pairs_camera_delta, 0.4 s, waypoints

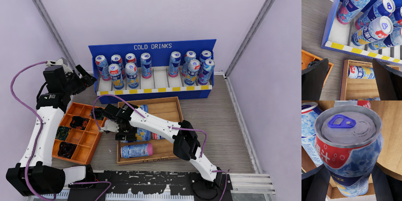R -90 175 813, -12 49 86, 0 -87 50, 65. L -315 -92 757, 4 -51 86, 86 -42 -28, 79. Camera 892, -2 -56 -83

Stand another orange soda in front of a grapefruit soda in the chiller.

R: position x=+26 y=-163 z=-30 rotation rx=+14.3 ry=-11.7 rz=+32.4 grip=-41 | L: position x=+0 y=+0 z=+0 grip=+1
